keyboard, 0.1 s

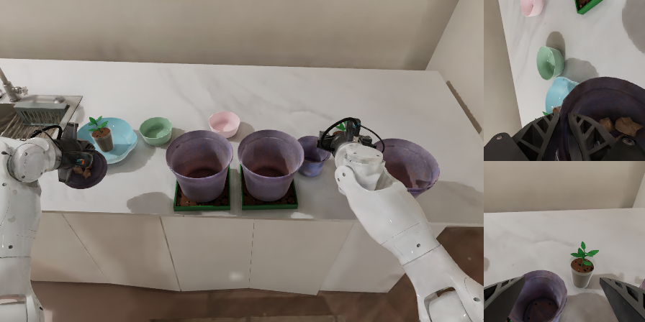R 284 641 683, 11 42 90, 99 0 -13, 69. L -397 659 629, 18 66 73, -20 75 -63, 5. Camera 877, 1 74 67, 100 -2 0

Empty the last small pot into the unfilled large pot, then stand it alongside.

L> x5
